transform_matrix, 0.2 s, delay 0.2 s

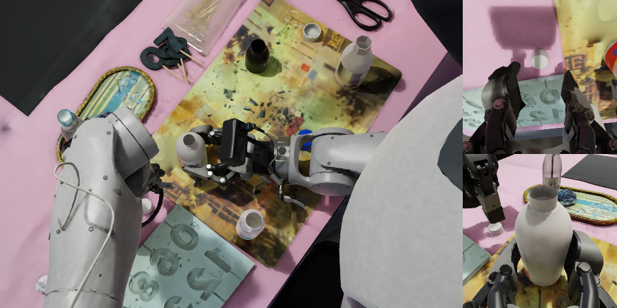R 386 -1 54, 87 48 -11, 49 -87 0, 54. L 403 108 55, 0 -1 -100, -25 -97 1, 45. Camera 146 215 988, 18 -26 -95, -82 -57 0
right matrix: 0.099 0.486 0.868 0.386 0.054 -0.874 0.483 -0.001 0.994 -0.001 -0.113 0.054; gripper: 0.054
left matrix: 0.969 -0.246 0.004 0.403 -0.246 -0.969 -0.007 0.108 0.005 0.006 -1.000 0.055; gripper: 0.045

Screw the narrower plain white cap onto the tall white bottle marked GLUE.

right matrix: 0.099 0.486 0.868 0.386 0.053 -0.874 0.483 -0.001 0.994 -0.002 -0.112 0.054; gripper: 0.014
left matrix: 0.969 -0.248 -0.001 0.403 -0.248 -0.969 -0.003 0.110 0.000 0.003 -1.000 0.049
